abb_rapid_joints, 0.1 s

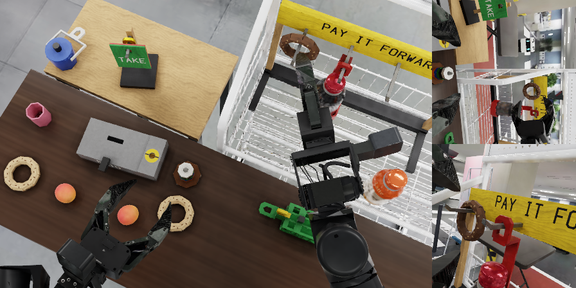R joints -25 -7 44 -88 -95 -9 -17, 613 102 213, 86 49 -13, 1 -27 -96, 90. L joints 22 81 -56 -124 29 -41 55, 299 259 142, 96 -14 -25, -15 -99 -1, 74. Camera 190 89 985, 27 12 -96, 40 -92 0
T_ROB_R: MoveAbsJ [-24.6,-7.0,44.3,-88.4,-94.7,-9.0,-17.3], vmax, fine, tool0;
T_ROB_R: g_MoveTo 89.7;
T_ROB_L: MoveAbsJ [22.3,81.1,-56.4,-124.0,29.4,-41.5,55.3], vmax, fine, tool0;
T_ROB_L: g_MoveTo 74.2;

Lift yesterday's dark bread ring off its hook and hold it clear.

T_ROB_R: MoveAbsJ [-24.9,-7.2,44.2,-88.5,-94.9,-8.9,-17.3], vmax, fine, tool0;
T_ROB_R: g_MoveTo 89.5;
T_ROB_L: g_MoveTo 75.2;
